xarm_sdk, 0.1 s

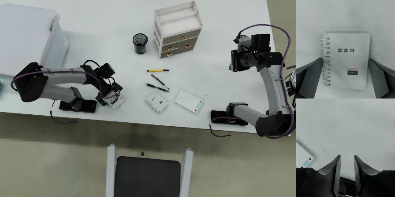R 216 -379 204, 51 19 -84, 35 -94 0, 24. L 58 233 22, -33 -51 -80, -77 63 -9, 86. Camera -301 20 1036, 35 1 -94, 8 -100 2
right.set_servo_cartesian([215.9, -378.8, 204.5, -179.8, -33.1, 20.1])
right.set_gripper_position(234)
left.set_servo_cartesian([57.9, 232.5, 22.1, -173.4, -36.7, -133.5])
left.set_gripper_position(843)

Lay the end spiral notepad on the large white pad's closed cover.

right.set_servo_cartesian([215.8, -378.8, 204.6, -179.8, -33.1, 20.1])
right.set_gripper_position(236)
left.set_servo_cartesian([63.3, 225.1, 18.0, -177.2, -37.5, -131.7])
left.set_gripper_position(850)
